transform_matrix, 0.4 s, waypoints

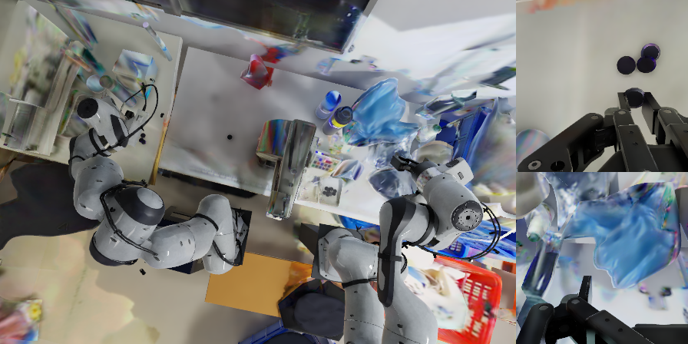R 351 -313 359, 49 0 -87, 0 100 0, 88. L 317 699 61, 0 0 -100, -98 17 0, 19. Camera 145 144 1326, 8 1 -100, 18 -98 0
right matrix: -0.871 0.000 0.491 0.351 0.002 1.000 0.004 -0.313 -0.491 0.005 -0.871 0.359; gripper: 0.088
left matrix: -0.174 -0.985 0.000 0.317 -0.985 0.174 -0.001 0.699 0.001 0.000 -1.000 0.061; gripper: 0.019

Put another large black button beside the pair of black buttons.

left matrix: -0.175 -0.984 -0.001 0.316 -0.984 0.175 -0.008 0.697 0.008 0.000 -1.000 0.095; gripper: 0.000
